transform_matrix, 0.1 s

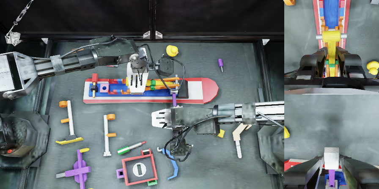R 87 -84 51, 24 -5 -97, -3 100 -6, 24. L 197 44 92, 1 -8 -100, 100 1 1, 15. Camera -127 -7 849, 35 5 -94, 3 -100 -4
right matrix: -0.971 -0.033 0.239 0.087 -0.048 0.997 -0.055 -0.084 -0.236 -0.064 -0.970 0.051; gripper: 0.024
left matrix: -0.010 1.000 0.007 0.197 0.997 0.010 -0.081 0.044 -0.081 0.006 -0.997 0.092; gripper: 0.015

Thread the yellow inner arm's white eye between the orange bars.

right matrix: -0.969 -0.026 0.246 0.102 -0.041 0.998 -0.057 -0.084 -0.243 -0.065 -0.968 0.051; gripper: 0.018
left matrix: -0.009 1.000 0.006 0.197 0.997 0.009 -0.077 0.047 -0.077 0.005 -0.997 0.096; gripper: 0.011
